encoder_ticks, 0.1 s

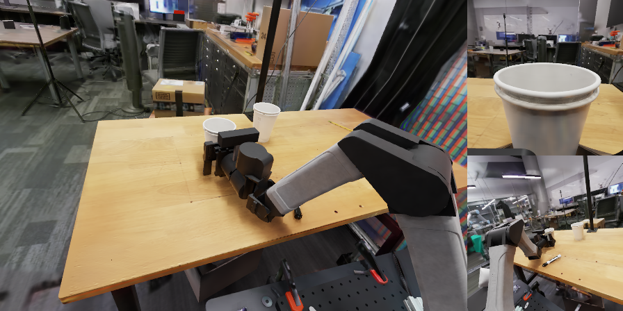R joints 29 127 67 62 23 -2, 543 225 20, 99 10 3, 10 -99 2, 74. Camera 27 395 393, 76 -33 -56, -32 -94 11
2380,3491,2808,2753,2313,2028,74

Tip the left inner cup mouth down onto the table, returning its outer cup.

2380,3490,2807,2756,2314,2034,69
